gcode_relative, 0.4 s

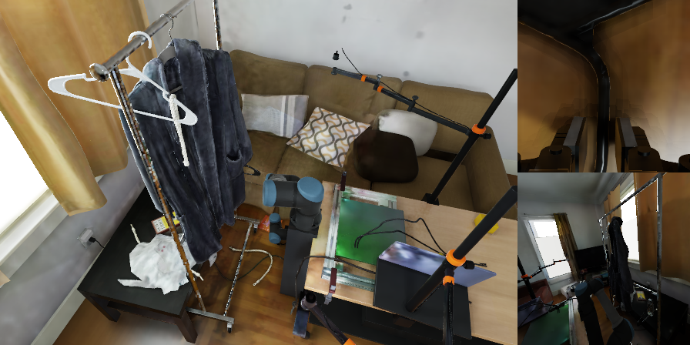R 286 160 24, 0 -15 -99, -100 -2 1, 16. Camera -862 -11 1932, 67 19 -72, 27 -96 0

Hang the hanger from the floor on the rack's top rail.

G91 G1 X2.9 Y-0.4 Z1.4 A-0.1 B-0.3 C-2.1 S0.0
